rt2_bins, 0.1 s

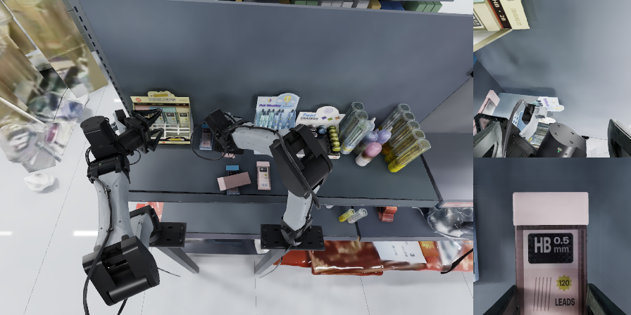R 325 -14 54, 47 1 -88, -8 -100 -5, 47. L 280 203 246, 81 -54 -22, 18 -12 98, 75. Camera -181 -26 844, 50 -1 -87, 2 -100 3

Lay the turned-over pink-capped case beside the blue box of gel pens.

0 133 123 128 128 128 128 150 128 128 128 128 128 128 60
